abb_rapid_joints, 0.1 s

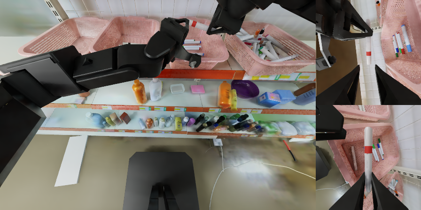R joints -86 46 75 -107 -62 10 74, 604 -149 174, 58 19 -79, 79 -34 50, 14. L joints 65 -25 -77 114 -33 -16 -48, 585 -51 184, 83 -56 10, 20 12 -97, 37. Torso joints 40. Base. Camera 218 26 338, 50 0 -87, 1 -100 0
T_ROB_R: MoveAbsJ [-86.1,45.6,75.5,-107.5,-61.9,10.4,74.2], vmax, fine, tool0;
T_ROB_R: g_MoveTo 13.5;
T_ROB_L: MoveAbsJ [64.9,-25.1,-77.0,113.8,-32.8,-15.9,-48.0], vmax, fine, tool0;
T_ROB_L: g_MoveTo 37.1;
Set_torso [40.0];
Set_base [0.0,0.0,0.0];

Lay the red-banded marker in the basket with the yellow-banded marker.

T_ROB_R: MoveAbsJ [-87.8,45.3,77.4,-107.9,-62.4,8.9,73.8], vmax, fine, tool0;
T_ROB_R: g_MoveTo 0.0;
T_ROB_L: MoveAbsJ [64.7,-24.9,-77.0,113.9,-33.7,-16.3,-48.0], vmax, fine, tool0;
T_ROB_L: g_MoveTo 38.2;
